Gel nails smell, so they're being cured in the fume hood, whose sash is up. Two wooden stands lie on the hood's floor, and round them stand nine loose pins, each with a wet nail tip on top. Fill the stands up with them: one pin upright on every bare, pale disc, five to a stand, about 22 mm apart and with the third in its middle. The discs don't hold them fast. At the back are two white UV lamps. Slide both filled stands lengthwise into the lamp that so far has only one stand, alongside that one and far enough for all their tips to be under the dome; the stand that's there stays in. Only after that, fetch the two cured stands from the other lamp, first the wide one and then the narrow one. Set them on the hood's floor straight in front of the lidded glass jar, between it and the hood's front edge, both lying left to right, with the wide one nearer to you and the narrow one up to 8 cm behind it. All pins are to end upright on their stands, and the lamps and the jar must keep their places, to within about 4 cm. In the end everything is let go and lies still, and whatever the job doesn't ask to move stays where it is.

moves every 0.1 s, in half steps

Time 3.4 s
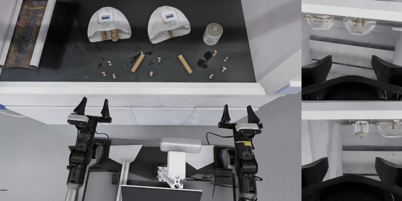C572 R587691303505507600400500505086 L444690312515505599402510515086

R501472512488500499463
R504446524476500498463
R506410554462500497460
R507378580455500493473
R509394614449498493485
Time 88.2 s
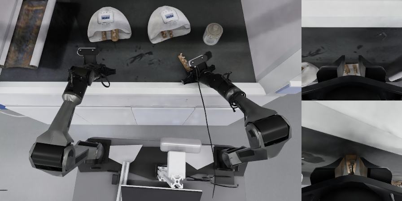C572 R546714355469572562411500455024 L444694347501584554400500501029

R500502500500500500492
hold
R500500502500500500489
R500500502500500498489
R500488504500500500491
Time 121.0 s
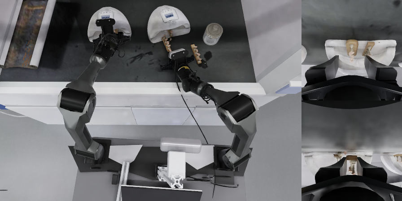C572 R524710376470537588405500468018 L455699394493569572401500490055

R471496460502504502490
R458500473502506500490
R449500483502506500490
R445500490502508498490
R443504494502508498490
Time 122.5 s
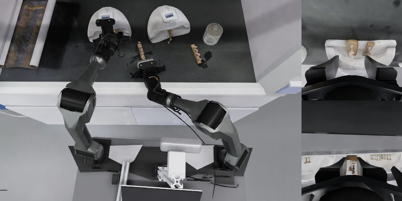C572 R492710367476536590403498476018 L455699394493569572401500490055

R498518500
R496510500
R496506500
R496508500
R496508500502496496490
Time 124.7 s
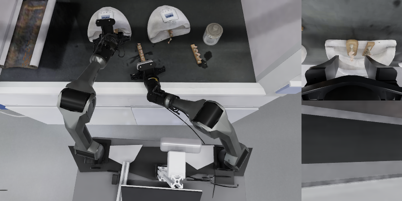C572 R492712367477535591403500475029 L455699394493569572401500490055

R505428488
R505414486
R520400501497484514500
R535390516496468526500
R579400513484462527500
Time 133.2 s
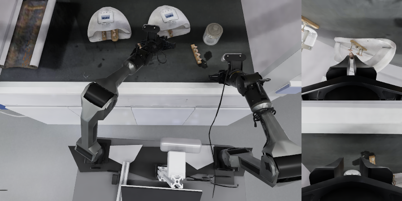C572 R577694339500585553400499500029 L517699391546550573412534532007

L478484477441464462500
L478496475441464464500
L482508469442464466500
L484514467442464466500
L486516463440464466500
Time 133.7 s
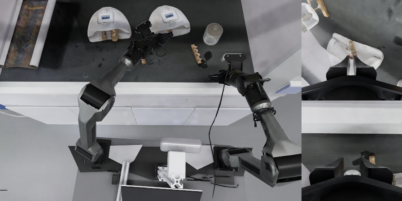C572 R577694339500585553400499500029 L514696387543563565421561493007

L487516461440464466500
L489516457438462468500
L491516452438462468500
L492518446436462470500
L494518444436462470500
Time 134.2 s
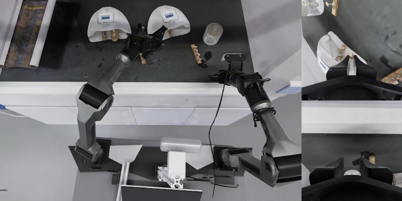C572 R577694339500585553400499500029 L512696383542573553442567454007

L496520438434462472500
L498520436434462472500
L500530432432462474500
L501538428430462475500
L503550424428462477500
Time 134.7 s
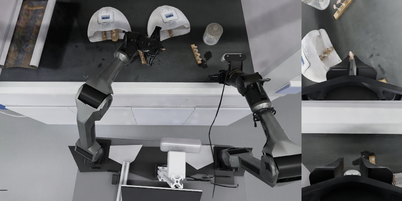C572 R577694339500585553400499500029 L513697374545581538472553420007

L505562420424464479500
L502558414423464481500
L504550408419466483500
L502548414425472487500
L503550420433478488500
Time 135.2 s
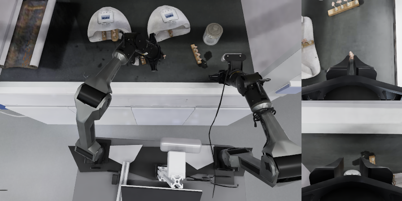C572 R577694339500585553400499500029 L514701365551584520505520402007

L502564434450488495500
L502578442462496499500
L501566450470502500500
L503552456474504500500
L503538458474504500500
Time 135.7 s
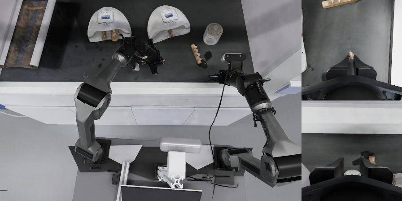C572 R577694339500585553400499500029 L513707363552584516511512401007

L503534458474504502500
L501534458474504502500
L501534458474504502500
L501528460476504502500
L500520468482504501500
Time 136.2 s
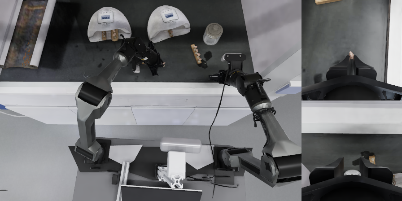C572 R577694339500585553400499500029 L513710359552585509510504401007

L499512478488502501500
L499506488494502500500
L500502494
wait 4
L500504500
L500510500
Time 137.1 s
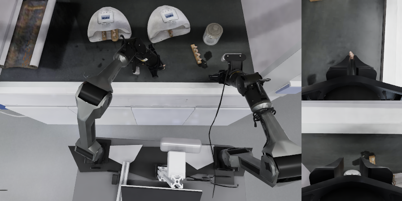C572 R577694339500585553400499500029 L513711358552585506510501400007

L500512500
L500514500
L500510502
L500508506
L500504506
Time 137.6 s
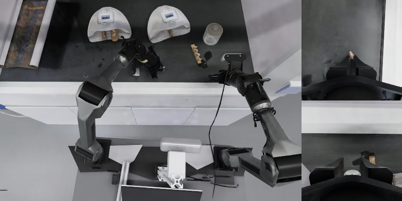C572 R577694339500585553400499500029 L513713356552586504509499400007

L500502506
L500502506504500500505
L500502506504500500505
L500502504
hold
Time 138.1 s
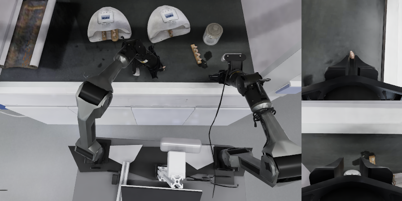C572 R577694339500585553400499500029 L513713357552585505509501400010

hold
hold
L500498500500500500509
L500500500500500500509
L500500500500500500505
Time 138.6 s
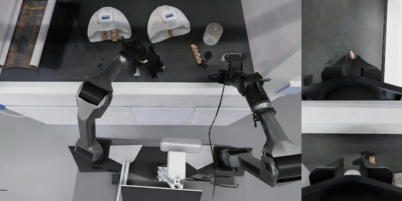C572 R577694339500585553400499500029 L513713357552585506509501400019

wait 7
L500476500
L500454498
L496432500502502504500
L490418503505504508500
L479428517520510523505
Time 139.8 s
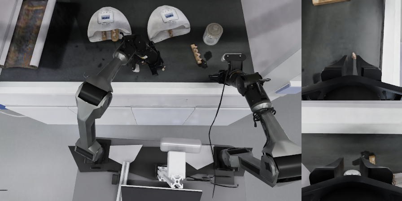C572 R577694339500585553400499500029 L513705359550586506508503400020

L470444530533516538505
L469456546547520547500
L472458560553522547500
L470474562551526551500
L468484560550530553500
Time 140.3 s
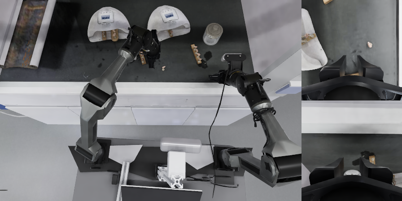C572 R577694339500585553400499500029 L508698368527593526488530405023

L465490552546534559500
L465490550544536561500
L465488550542536563500
L465488550540536565500
L476482556544538565500
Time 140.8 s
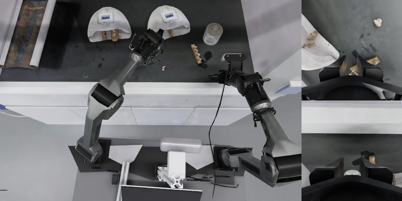C572 R577694339500585553400499500029 L504700374502591542453538421023

L486476559548540563500
L502468564552544559500
L514466567554546557500
L526470564556550556500
L536470560556550556500
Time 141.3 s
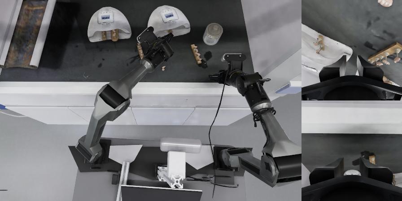C572 R577694339500585553400499500029 L507702383490575565421534449023

L550474553556552556500
L559474548556552556500
L571468539556554556500
L578462531558554554500
L570458531553548549500
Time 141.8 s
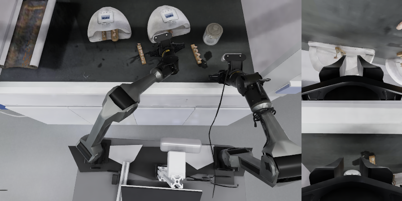C572 R577694339500585553400499500029 L519706389496553585402515487023

L563458536549542543500
L543464543536528530500
L525468550527516520500
L514464553523508511500
L504458554523504511500
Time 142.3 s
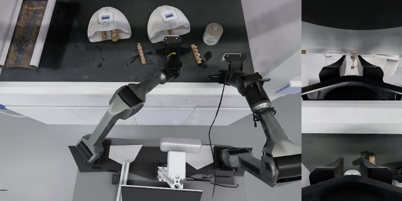C572 R577694339500585553400499500029 L527713395505545589400505503023

L497448542521502509500
L498440528521502509500
L497440518519502509500
L497440514519502509500
L497440514519502509500
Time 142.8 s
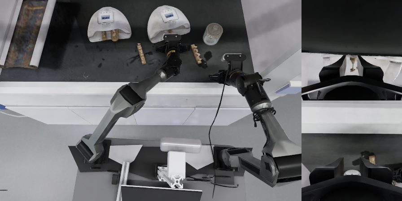C572 R577694339500585553400499500029 L527713398505544590400504503023

L495440512519502509500
L495444512517502509500
L495452508514502507500
L496460506510500503500
L496472504508500501500
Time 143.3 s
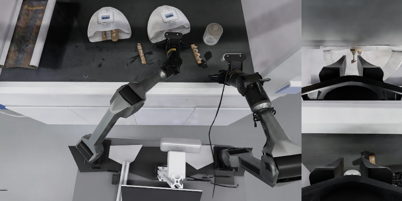C572 R577694339500585553400499500029 L527707400505538592400500505023

L496486502
hold
hold
L500506498
L500506498
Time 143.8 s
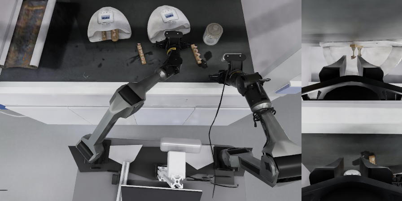C572 R577694339500585553400499500029 L527705400505536593400500505023

L498506498
L498506500
L500504500
hold
hold
L501502510
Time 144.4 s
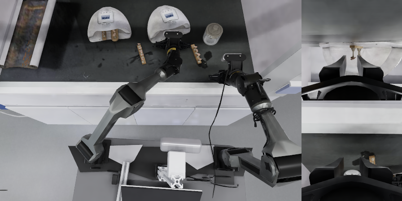C572 R577694339500585553400499500029 L527706400505537593400500505023

L499504522
L502506530
L502512532
L506516528
L507514522
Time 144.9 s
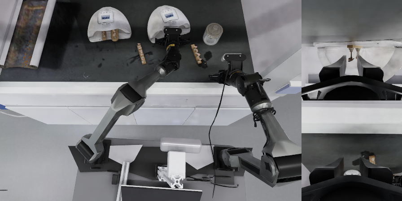C572 R577694339500585553400499500029 L526706406503536593400500504023

L507510514
L508506505
L510504501
L510504501
L508504499
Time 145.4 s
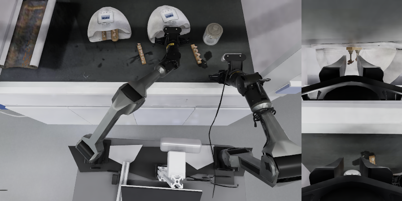C572 R577694339500585553400499500029 L526707407503537593400500504023

L508502499
L506500500
L506500500
hold
hold
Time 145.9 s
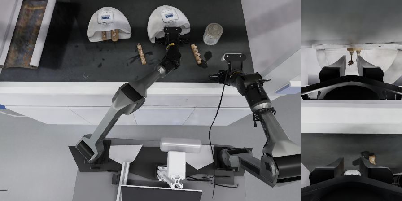C572 R577694339500585553400499500029 L527707407504537593400500504023

hold
hold
L500500500500500500490
L500500500500500500490
L500500500500500500494
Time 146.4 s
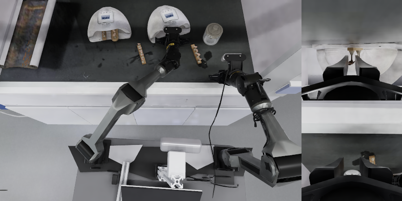C572 R577694339500585553400499500029 L527707407504537593400500504014

hold
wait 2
L500500500500500500495
L500500500500500500495
hold
hold
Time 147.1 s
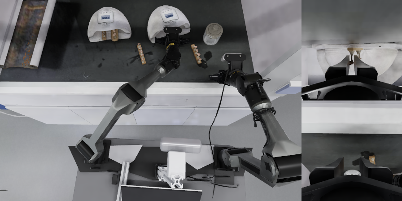C572 R577694339500585553400499500029 L527707407504537593400500504009

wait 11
L500492496
L499482492
L498478468
L496472446
L484466417494508500500
L469460402486516501500
